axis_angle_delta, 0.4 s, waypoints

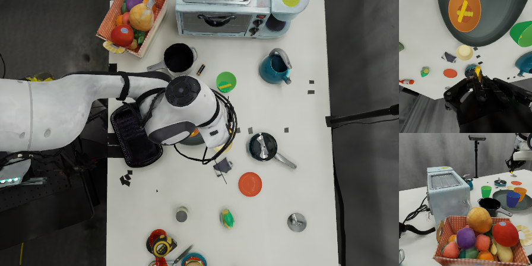R 768 -155 179, 31 -27 -91, 68 73 2, 10. Camera 657 -183 938, 3 7 -100, 95 -32 0

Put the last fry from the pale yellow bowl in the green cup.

position: 5.1 14.7 -3.5; rotation: 0.02 0.13 0.99 31.4; gripper: 0.0
